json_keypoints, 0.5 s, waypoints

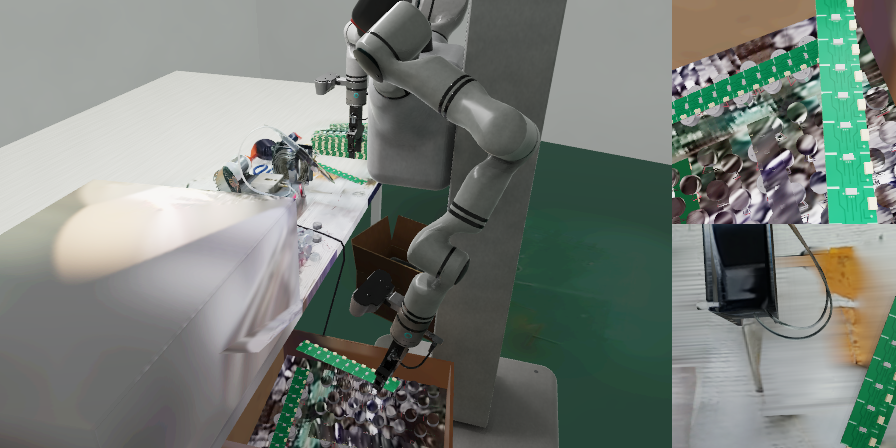R 211 -299 115, 1 0 -100, -4 -100 0, 49. L -53 371 -59, 28 -10 -96, -25 -97 4, 30. Camera -219 1145 721, 28 -83 -49, -95 -32 0
{"right": {"points": [210.4, -299.5, 235.1, 212.3, -264.6, 115.2, 209.7, -333.7, 115.0]}, "left": {"points": [-86.4, 384.0, 55.5, -59.6, 347.0, -58.3, -47.2, 395.8, -60.1]}}

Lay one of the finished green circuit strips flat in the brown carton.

{"right": {"points": [220.4, -321.3, 236.1, 230.9, -287.7, 116.1, 210.9, -354.9, 116.0]}, "left": {"points": [-94.9, 384.1, 46.8, -61.7, 367.6, -67.8, -61.1, 387.6, -68.8]}}
